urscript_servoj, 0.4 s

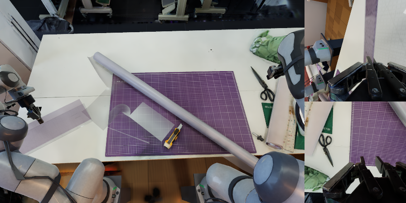R joints -28 -17 -1 -119 6 111 -36, 449 -532 404, 17 1 -99, -9 100 -1, 31. L joints 68 58 -43 -70 33 67 83, 376 675 101, -63 -37 -68, 59 34 -73, 4. Camera 8 32 1056, 45 -1 -89, -3 -100 0
servoj([-0.4896, -0.2955, -0.0219, -2.0764, 0.0984, 1.9339, -0.6325]) # right
rq_move(165) # right
servoj([1.1873, 1.0151, -0.7512, -1.2278, 0.5831, 1.1738, 1.4485]) # left
rq_move(243) # left

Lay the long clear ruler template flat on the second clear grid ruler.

servoj([-0.4896, -0.2955, -0.0219, -2.0760, 0.0984, 1.9331, -0.6325]) # right
rq_move(163) # right
servoj([1.1200, 1.1081, -0.7208, -1.0996, 0.6088, 1.1727, 1.4647]) # left
rq_move(255) # left
